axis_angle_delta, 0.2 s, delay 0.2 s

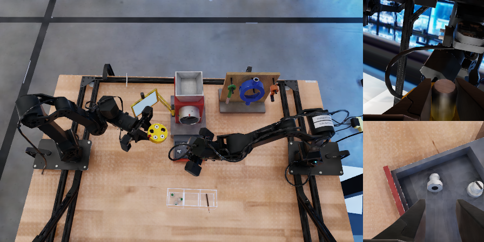R 15 1 53, 24 63 -74, 93 -36 0, 19. L 25 118 181, -44 -90 0, 89 -43 -17, 16. Camera -308 19 1022, 43 1 -91, 2 -100 0

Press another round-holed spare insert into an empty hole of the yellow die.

right position: 0.2 1.2 -1.1; rotation: 0.66 -0.48 0.58 0.3; gripper: 1.9
left position: 0.0 0.0 0.0; rotation: -0.87 -0.49 0.01 0.1; gripper: 0.0
